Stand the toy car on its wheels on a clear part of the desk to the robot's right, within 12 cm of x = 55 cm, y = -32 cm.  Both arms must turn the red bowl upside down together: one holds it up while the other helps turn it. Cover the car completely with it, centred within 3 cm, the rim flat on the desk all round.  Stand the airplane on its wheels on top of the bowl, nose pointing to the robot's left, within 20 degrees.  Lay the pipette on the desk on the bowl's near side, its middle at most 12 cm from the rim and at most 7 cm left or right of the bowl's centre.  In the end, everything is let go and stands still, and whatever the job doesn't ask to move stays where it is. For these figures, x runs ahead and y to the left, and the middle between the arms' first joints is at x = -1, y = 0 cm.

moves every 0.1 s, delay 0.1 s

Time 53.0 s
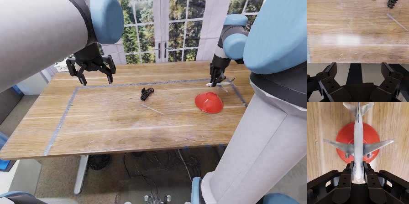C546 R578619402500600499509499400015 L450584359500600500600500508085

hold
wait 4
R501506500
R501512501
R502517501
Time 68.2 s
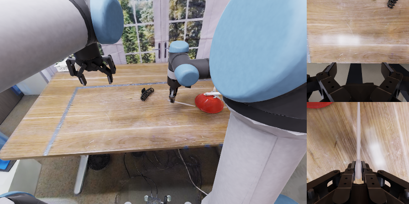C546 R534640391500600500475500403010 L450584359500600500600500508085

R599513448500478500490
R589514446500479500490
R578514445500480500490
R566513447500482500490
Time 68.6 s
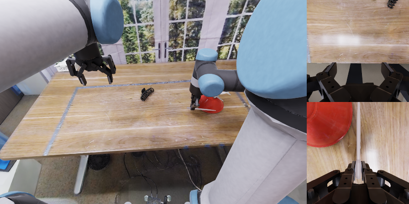C546 R557643379500600499493500400010 L450584359500600500600500508085

R554512452500484500490
R541510460500487500490
R529507470500491500490
R518504480501494500490
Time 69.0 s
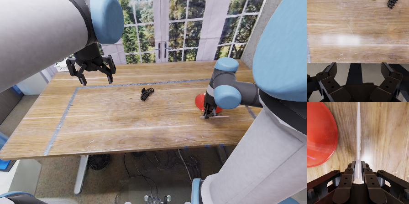C546 R570646368500600499505499400010 L450584359500600500600500508085

R510502488501497500490
R505501493
R502500497
hold
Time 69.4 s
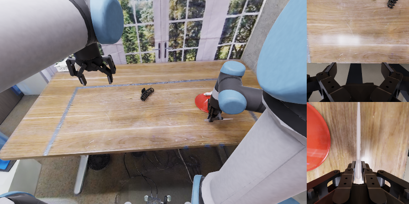C546 R572647366500600500507500400010 L450584359500600500600500508085

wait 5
R500505500
R500509500
R500513500
R500515499
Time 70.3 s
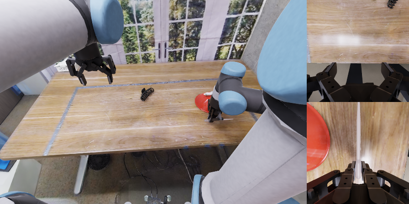C546 R573648366500600501508501400010 L450584359500600500600500508085

R500515499
R500513499
R500511499
R500509500
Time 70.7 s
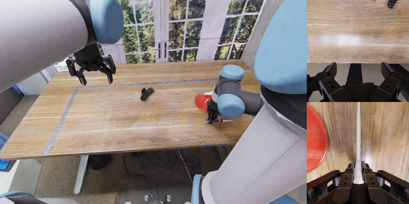C546 R573651365500600501508501400010 L450584359500600500600500508085

R500507500
R500506500
R500505499499500500523
R500504499499500500523
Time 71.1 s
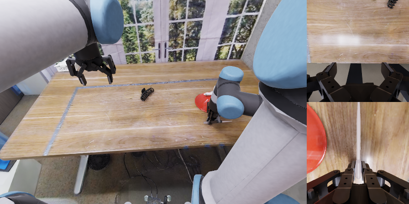C546 R573652366500600501508501400010 L450584359500600500600500508085

R500503499499500500523
R500503499499500500523
R500499499499500500513
R500496500
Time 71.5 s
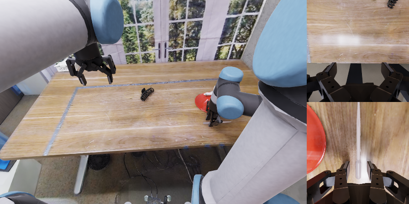C546 R573652365500600500508500400033 L450584359500600500600500508085

R500490500500500500540
R500484501500500500540
R500479501500500500540
R500476501500500500540
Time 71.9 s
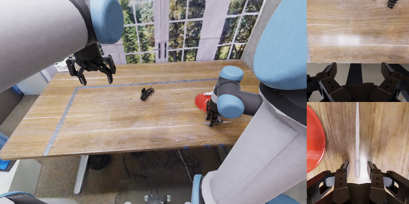C546 R572650365500600500508500400049 L450584359500600500600500508085

R500474501500500500536
R500473501501500500521
R500473502501500500511
R500473502501500500510
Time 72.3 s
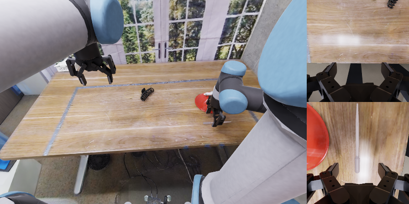C546 R572645365500600499508499400084 L450584359500600500600500508085

R500473502
R500473502
R500473502
R500473501
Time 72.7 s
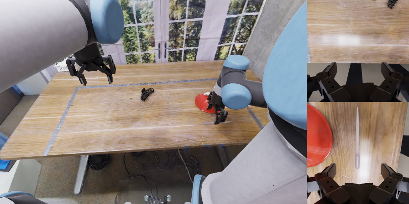C546 R572639365500600500508500400084 L450584359500600500600500508085

R500479501
R500485501
R500490501
R500494502
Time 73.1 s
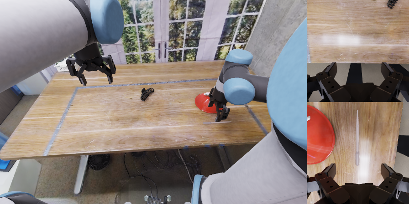C546 R572635365500600500508500400084 L450584359500600500600500508085

R500496502
R500498501
hold
hold
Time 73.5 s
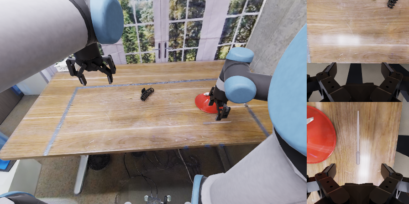C546 R572633365500600500508500400084 L450584359500600500600500508085

hold
hold
hold
hold
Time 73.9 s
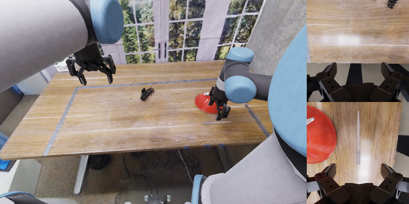C546 R572633365500600500508500400084 L450584359500600500600500508085

hold
hold
hold
hold
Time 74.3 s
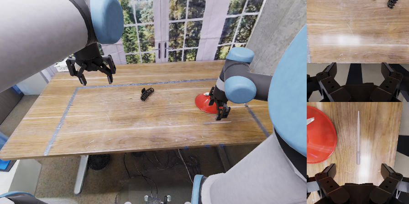C546 R572633365500600500508500400084 L450584359500600500600500508085

hold
hold
hold
hold
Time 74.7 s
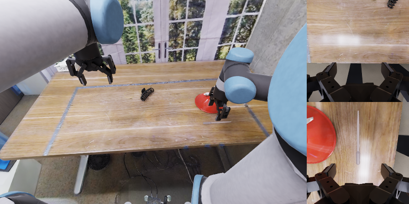C546 R572634365500600500508500400084 L450584359500600500600500508085

done
